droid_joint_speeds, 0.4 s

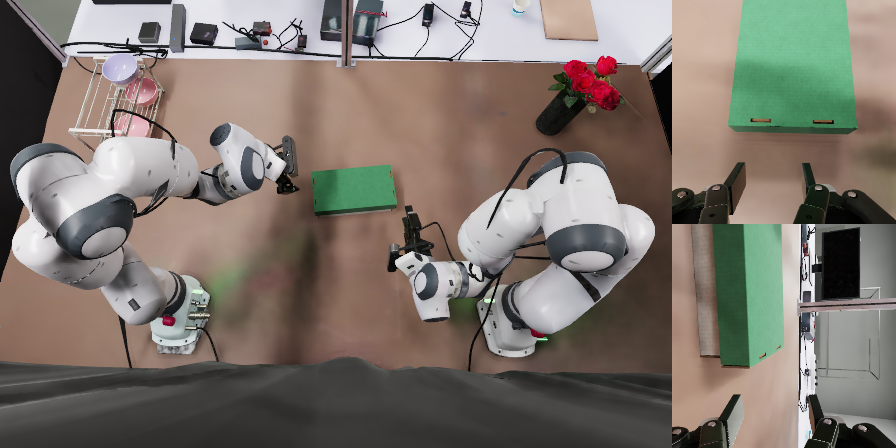R joints 36 18 45 -161 -108 95 79, 269 -200 120, 96 15 -25, 24 3 97, 58. L joints -47 3 2 -145 -57 162 90, 371 169 126, 6 -42 -90, -99 -14 0, 50. Camera -147 4 1219, 32 2 -95, 3 -100 -1

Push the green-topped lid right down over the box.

[0.00, 0.00, 0.00, 0.00, 0.00, 0.00, 0.00, 0.34, 0.04, -0.08, 0.06, -0.09, -0.19, -0.05, 0.26, 0.43]
